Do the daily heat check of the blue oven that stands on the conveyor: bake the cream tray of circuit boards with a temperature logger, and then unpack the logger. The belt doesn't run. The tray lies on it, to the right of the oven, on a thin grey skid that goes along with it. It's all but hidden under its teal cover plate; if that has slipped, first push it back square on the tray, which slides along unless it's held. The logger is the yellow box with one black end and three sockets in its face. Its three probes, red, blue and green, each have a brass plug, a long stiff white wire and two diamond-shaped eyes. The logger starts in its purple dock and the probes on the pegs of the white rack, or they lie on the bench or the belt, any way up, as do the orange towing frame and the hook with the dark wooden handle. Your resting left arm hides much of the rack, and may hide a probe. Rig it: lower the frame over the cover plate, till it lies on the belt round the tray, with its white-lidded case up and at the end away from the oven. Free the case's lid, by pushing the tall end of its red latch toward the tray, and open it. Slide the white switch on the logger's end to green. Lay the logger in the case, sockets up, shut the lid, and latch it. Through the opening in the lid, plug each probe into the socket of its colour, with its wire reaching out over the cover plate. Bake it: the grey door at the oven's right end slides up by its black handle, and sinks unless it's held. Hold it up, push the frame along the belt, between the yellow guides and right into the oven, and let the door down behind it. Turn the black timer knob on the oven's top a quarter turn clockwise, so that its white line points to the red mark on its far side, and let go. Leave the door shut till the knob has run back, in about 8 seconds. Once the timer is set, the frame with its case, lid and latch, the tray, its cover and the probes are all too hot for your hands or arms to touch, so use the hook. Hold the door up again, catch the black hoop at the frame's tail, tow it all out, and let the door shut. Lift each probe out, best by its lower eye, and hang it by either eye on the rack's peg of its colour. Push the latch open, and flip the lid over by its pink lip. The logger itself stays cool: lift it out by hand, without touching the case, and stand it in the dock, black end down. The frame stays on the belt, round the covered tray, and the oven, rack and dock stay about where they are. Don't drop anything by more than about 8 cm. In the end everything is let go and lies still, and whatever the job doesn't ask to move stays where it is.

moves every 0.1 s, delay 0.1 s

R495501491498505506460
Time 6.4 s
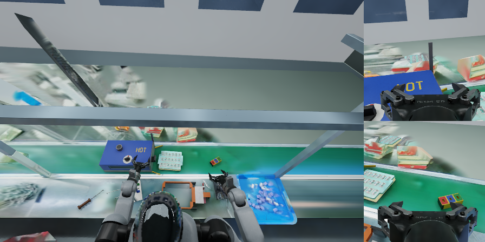C549 R571786370478557579597505523102e603741222 L429786404511527596599504487102e411778241

R491503482495510511460
R485505472492513516460e480503475
R482504468491515519460e479500473
R481508465487516519467
R481509465485516518480
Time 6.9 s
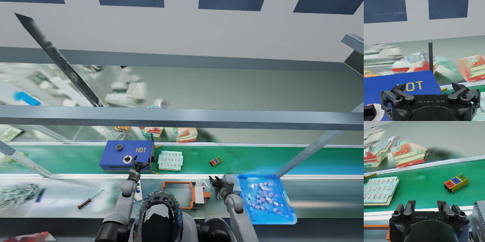C549 R564789357480563575593535495035e595743214 L429786404511527596599504487102e411778241

R482508467485515516493e496491488
R482511467483515516500e498493491
R483512468482514514500
R483512470481515513500
R483511473481516512500e514494510
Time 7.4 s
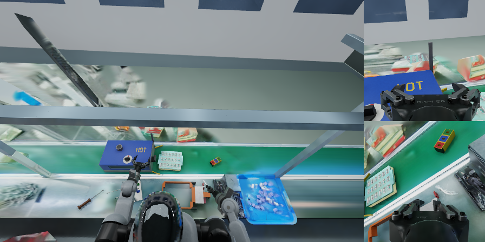C549 R556795341479577560575552459028e591743209 L429786404511527596599504487102e411778241

R483511475482516511500e523489514
R485514472480515509500
R485514473480516509500
R486513478481516509500
R486513478480517509500e514504522
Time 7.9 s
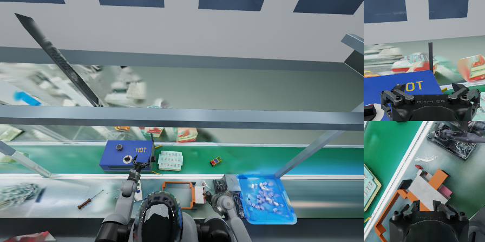C549 R548802328477590536546543422028e596744216 L429786404511527596599504487102e411778241

R488514479480518508500e519499525
R490516478480517506500
R490516480481517506500
R489514483482517506500e511502520
R491512486485514505500e517493520
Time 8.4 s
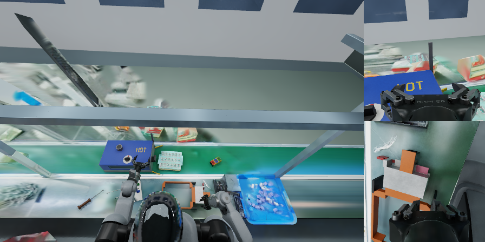C549 R541809317470595511511515402028e600748225 L429786404511527596599504487102e411778241

R497510489488511502500
R497507493492508502500
R497504496495504502500e510492509
R499502498497502501500e512490509
R503502500
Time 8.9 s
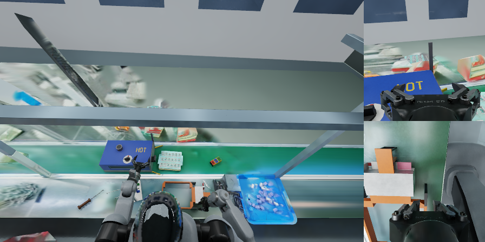C549 R539813312466594500495499400028e605746230 L429786404511527596599504487102e411778241

hold
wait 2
R496510500
R493520500
R491523498
R491522499e499504504
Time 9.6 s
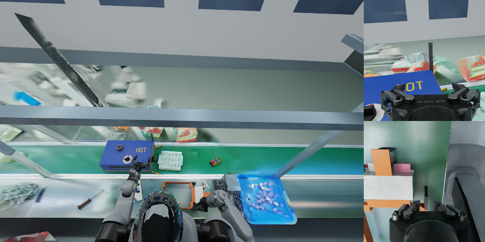C549 R537819313467594501495499400028e605747231 L429786404511527596599504487102e411778241

R492520499e499504505
R494519498
R495514499
R495509500
R498504501
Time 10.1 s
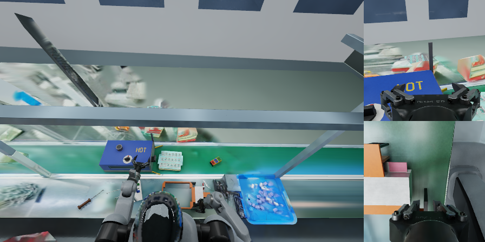C549 R534827312467594500495498400028e604749232 L429786404511527596599504487102e411778241

hold
hold
hold
R499500500500500500471
R499500500500500500471
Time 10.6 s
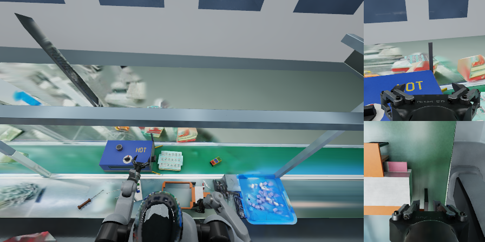C549 R534828312466594500495498400023e603749233 L429786404511527596599504487102e411778241

R500500500500500500482
R500500500500500500492
R500500500500500500492
R500500500500500500492
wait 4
R500488500 L512495495499507495460
R501475500 L523490489498513490460
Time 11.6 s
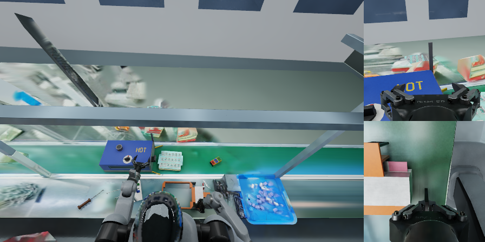C549 R534827312467594500494498400008e604749232 L431786404514528595599502485097e410777241

R507472507506496501492 L529484484497518487460e466489500
R514476513511493501492 L537481481496522484460e460487504
R522482517516491500492 L537481480497523484471
R525484523520488501492 L538482480496523484484
R522483527522487501492 L537484481495523484500
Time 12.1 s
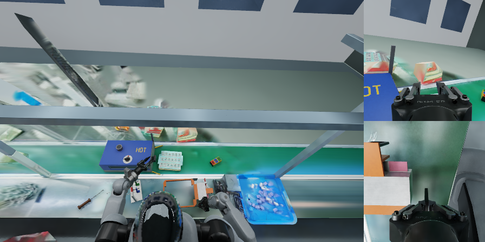C549 R542817318465592514509518402008e606740225 L453776392560523577580471447032e395773246

R519482530524486501492e489490471 L538482482496522483500e468489524
R513481533525485501492e486498476 L539485481496523483500e468488527
R509480535525486502492 L540487479496524484500
R505478537525486502492 L540485481495523483500
R503478537524486502492 L541485480494523483500e488495540
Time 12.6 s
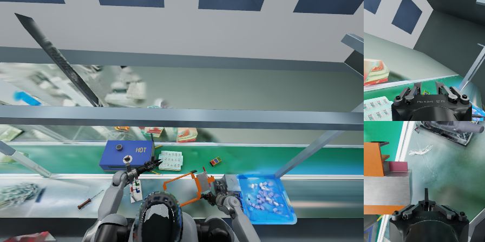C549 R549808334456580542534558426008e604735217 L475765379591503542537446424032e385770261

R500478537524486502492 L541485480495523483500e490494543
R500476539525486502492e513495515 L541487480496523484500
R498475540525486503492e520492522 L541486481495523483500
R497478536524484502492 L540485482495522483500
R496479537524484502492 L533489486496518487500e511497541
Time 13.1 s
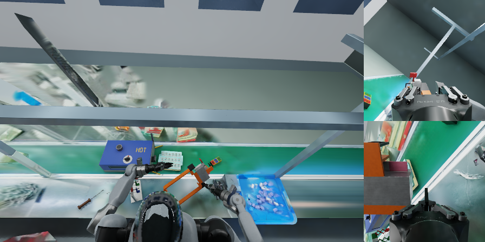C549 R550799350443559557548581465008e607735222 L495755367597477506489437423032e388771280

R496475541525485503492e518501538 L527491488496515490500e505493537
R495474541525485503492e523496546 L517497492498510494500
R494476539525485502492 L512499496498506496500
R490475541525485502492 L505500499499503498500e494492512
R486472544525485503492e506512557 Le487489511
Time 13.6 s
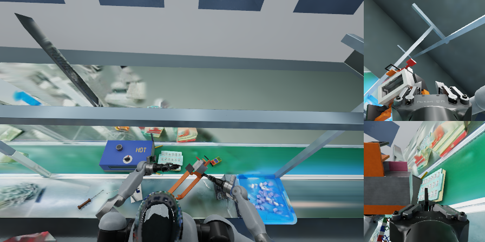C549 R547789368425532558550585517008e613740241 L505750362592463488465436431032e393770293

R481469546525486503492e500514560 L500504501
R477471544524486501492 L500503500
R475473537519489502492
R476474532515492503492 Le489491506
R483481521510495503492 Le487489507
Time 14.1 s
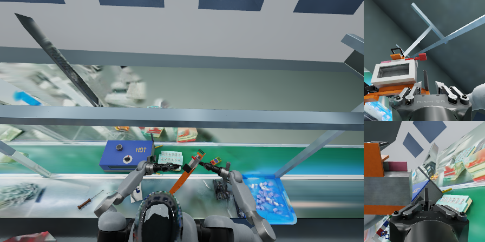C549 R536779389412510545539569561008e611749267 L505750362592462487464437431032e390767296

R489485514506497503492 L501502500
R495490507504498502492e501497511
R498491503e503494506
R500492501
R500491501
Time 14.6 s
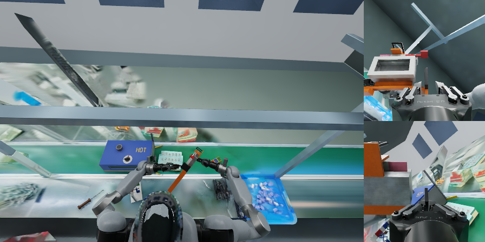C549 R533777393410507543537566565008e609751274 L505750362592463487465436431032e388765298

R499490501
R499491501
R499491501
R499491501
R499491501
R499491501
R500493500
R500495500
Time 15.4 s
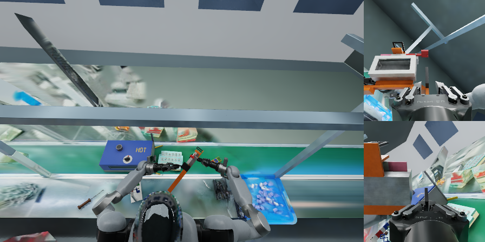C549 R533776393410506543536566565008e609751274 L505750362592463487465436431032e388765298

R500497500
R500497500
R500497500
R500497500
R500497500
R500497501
R500499500
hold
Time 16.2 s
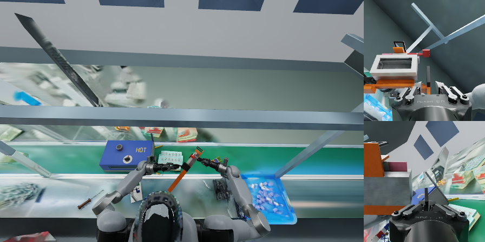C549 R533775393410506543536566566008e609751274 L505750362592463487465436431032e388765298

hold
L510496498
L519492497501500500500
L524488494
L522489495
L517492495e500497507
L512493496e497495508
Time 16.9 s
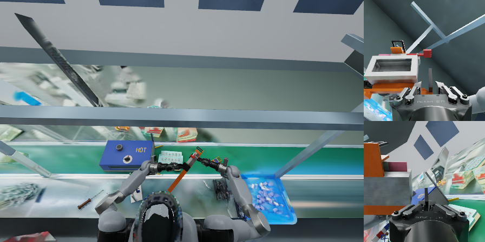C549 R533775393410506543536566566008e609751274 L514747361592463488465437431032e391766299

L506497497
L502498498
hold
hold
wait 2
L500500500501500500468
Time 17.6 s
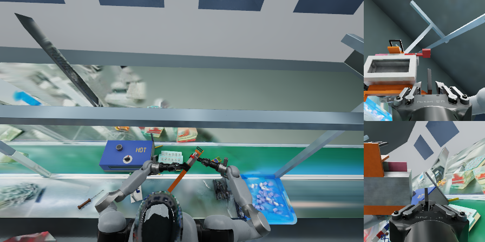C549 R533775393410506543536566566008e609751274 L516746360592463487465437431032e390765301

L500500500501500500468
L500500500500500501480
L500501500500500501492
L500502500500500500492
L500502500500500500492
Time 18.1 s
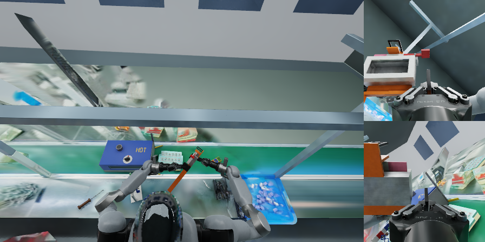C549 R533775393410505543536566566008e609751274 L516745360592463487465438430008e390765301

hold
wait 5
R500500500499500500520
R500500500499500500520
R514499495500500499516
R528501488 L499495500
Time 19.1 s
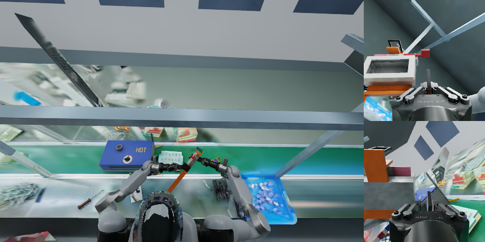C549 R534774392410505543535567566025e610750274 L516747360592464487465437431008e390765301

R535504487500501496500 L499495501e495495504
R533509489499501493500 L499495501e494494505
R523512495500501484500 L509489510504501504492
R513514500502501475500 L519483521507501509492
R508511501502500472500 L527477534513502514492
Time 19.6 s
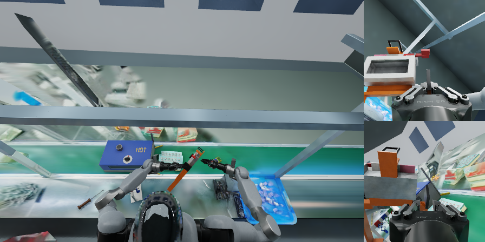C549 R548775388413523544549557567027e617739269 L520746364595472485470437428008e391759309

R508510502502500472500 L532480539516503518492
R509510502503500471500e514467503 L527495542518503520492
R508512501503499471500e512469505 L519509539518503521492e513451551
R508511500502499472500 L507532533516502522492e507455539
R508510501502500474500 L498544529517502522492
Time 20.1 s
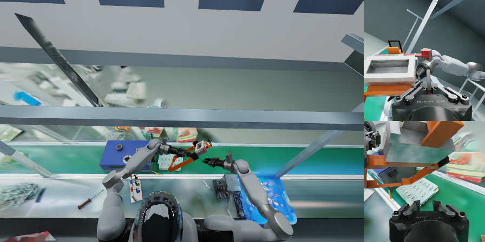C549 R552779389432558545568528568027e623725270 L532747381597509477484453413008e399744331

R506508502503500479500 L490554521514502519492
R505506501502500483500 L487554516513502516492
R505506501501500488500e505477510 L483556510511502515492
R506505501501500491500 L482555507511502513492
R505506501500501495500 L481555505510501511492
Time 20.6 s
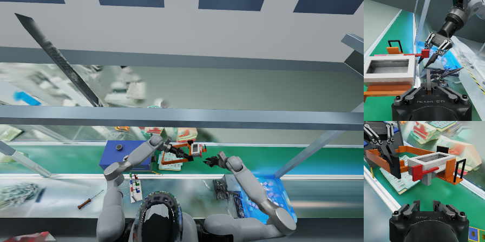C549 R553781390453575546573504568027e625718274 L525780390586547481492475403008e401735338

R504505500 L478556505509501511492
R506505500 L480551502507501509492
R506505501 L483543502506501507492
R505505501 L487533502505500506492
R505505501e502491501 L490525502504500504492
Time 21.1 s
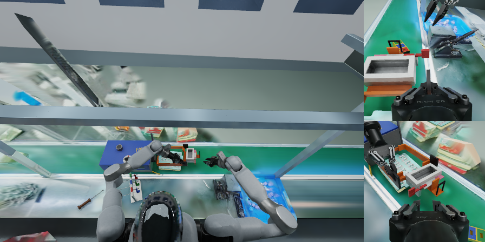C549 R553781389453575546573503568027e626716275 L515806391577563486494486401008e400736337

R505505501e502489501 L495515502
R507505501 L498510502
R505504501 L500504502
R505504501 L501500502
R505504501 L502498502
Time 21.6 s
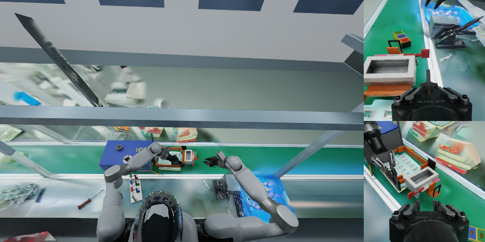C549 R553781389453575546573504568027e626713275 L513811392576564487494487401008e400738336

R505505501 L502498502
R505505501 L501498502
R505505501 L501498502
R504504501 L501498502
R503502501 L501498502
R502501500 L501498502
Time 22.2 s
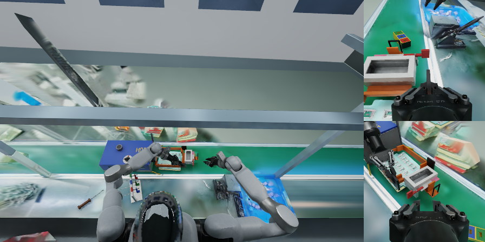C549 R554782390454576546573503568027e626713275 L513811392576564487494488401008e400738336

L501498502
L501498501
L501498501
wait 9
L501504500
L502508501501499500492
L502512500
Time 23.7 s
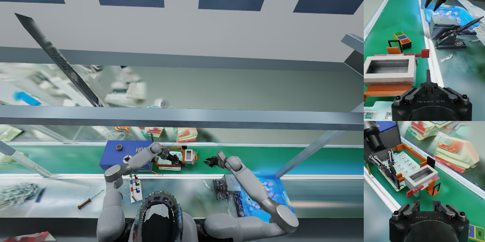C549 R554782390455576546574503568027e626713275 L514811392576563488494489401008e400738336

L500513499
L500511499
L498511499
L498509498
L499506498
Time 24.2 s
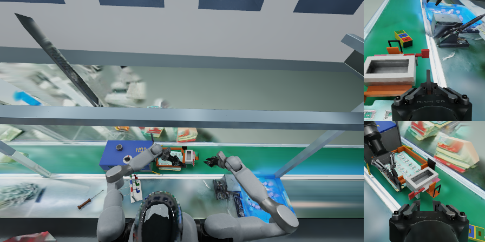C549 R554782390455576546574503568027e626713275 L515815393577563489494490401008e401739335

L501504497
L502505495
L504505493
L504504491
L503505492
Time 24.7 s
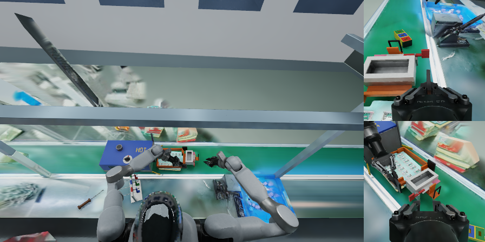C549 R554782390455576546573503568027e626713275 L516815391577563490495490401008e402740335

L502507493500501501492
L502509493500501502492
L502509492501501502492
L502509492
L502509492501501501492
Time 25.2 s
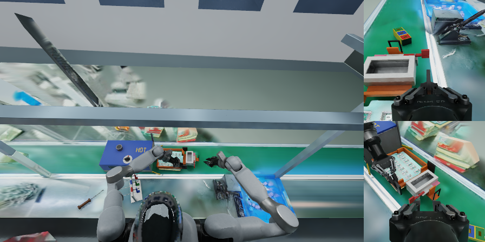C549 R554782390455576546573503568027e626713275 L517818391575565491495492400008e402741335

L501510493
L501510494501501502492
L500510495
L500510495501500502492
L500511495502500502492
